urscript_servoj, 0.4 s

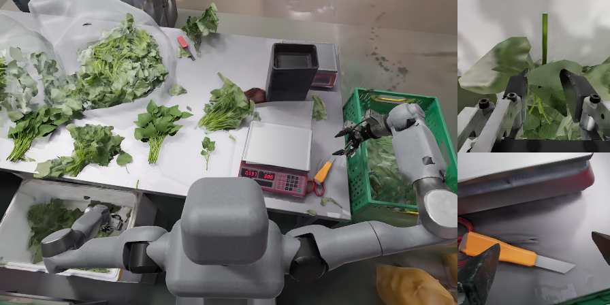R joints -89 -21 47 74 50 -3 -79, 464 -454 137, 13 44 -89, 96 -27 1, 88. L joints 56 -22 26 -63 32 -11 29, 205 649 -381, 4 17 -98, -97 26 0, 31. Camera -86 -6 1095, 47 1 -88, 2 -100 0
servoj([-1.5555, -0.3665, 0.8264, 1.2895, 0.8788, -0.0575, -1.3736]) # right
rq_move(0) # right
servoj([0.9828, -0.3755, 0.4561, -1.1016, 0.5568, -0.1853, 0.4992]) # left
rq_move(164) # left

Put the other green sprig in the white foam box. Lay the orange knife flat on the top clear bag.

servoj([-1.4770, -0.4485, 0.7207, 1.3825, 0.8023, 0.0919, -1.3626]) # right
rq_move(88) # right
servoj([1.0233, -0.2234, 0.4398, -1.2877, 0.4714, -0.1442, 0.5320]) # left
rq_move(155) # left
